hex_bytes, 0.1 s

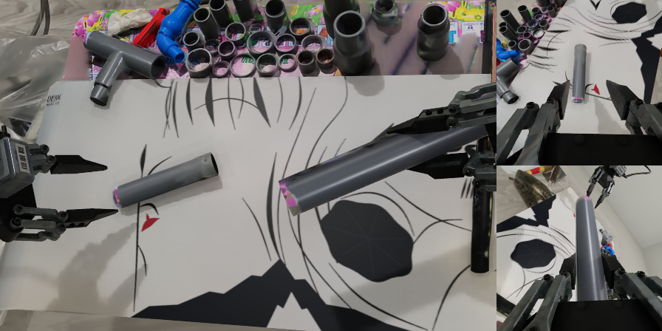R 19 554 222, -87 46 16, -25 -70 67, 34. L -295 616 226, 64 73 23, 30 4 -95, 50. Camera 705, -20 91 36, 98 22 0

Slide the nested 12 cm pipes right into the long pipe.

800800800800800800FFF7DF7EB7F47E18227F87E7
